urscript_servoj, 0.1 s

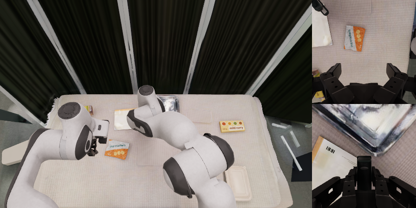R joints 28 28 0 -110 2 138 31, 550 49 94, -1 3 -100, -77 -64 -1, 26. L joints 1 -41 0 -153 0 112 45, 333 255 310, 1 0 -100, -100 -1 0, 85. Camera 65 -26 1174, 49 2 -87, 4 -100 0
servoj([0.4909, 0.4904, -0.0012, -1.9224, 0.0420, 2.4116, 0.5481]) # right
rq_move(176) # right
servoj([0.0134, -0.7125, 0.0017, -2.6682, -0.0004, 1.9631, 0.7834]) # left
rq_move(0) # left

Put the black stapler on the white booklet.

servoj([0.5500, 0.6806, -0.0152, -1.6144, 0.0120, 2.2920, 0.6462]) # right
rq_move(255) # right
